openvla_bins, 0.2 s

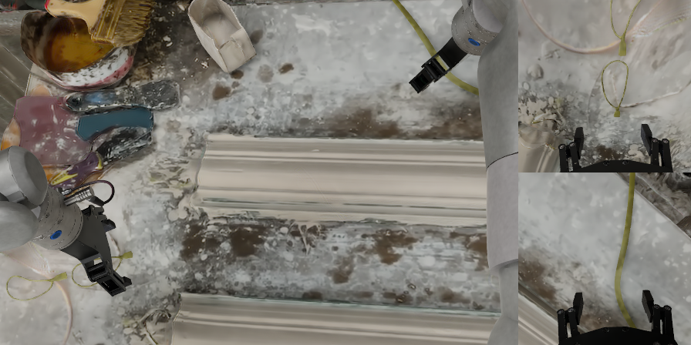R 230 -136 878, 2 10 99, 79 -62 5, 71. L -181 100 884, 24 33 91, -33 -86 40, 71. Camera 866, -20 -33 -92

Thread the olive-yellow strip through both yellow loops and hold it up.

130 128 130 124 129 125 255 128 128 129 131 130 147 255
